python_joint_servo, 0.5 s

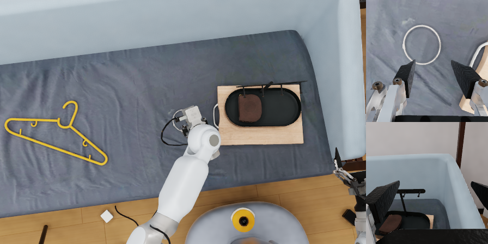R joints -111 80 39 123 17 17 -3, 373 -271 361, 100 3 -1, 3 -100 -6, 97. L joints 31 -66 17 -76 -95 34 -62, 547 179 88, 34 6 -94, 26 -97 3, 52. Camera 325 245 1459, 17 -3 -99, -13 -99 0
right.servo_j([-1.936, 1.396, 0.675, 2.142, 0.292, 0.298, -0.060])
right.gripper.move(0.097)
left.servo_j([0.548, -1.157, 0.299, -1.332, -1.655, 0.593, -1.085])
left.gripper.move(0.052)

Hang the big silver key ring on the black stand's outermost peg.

left.servo_j([0.452, -1.133, 0.362, -1.071, -1.741, 0.596, -0.956])
left.gripper.move(0.015)
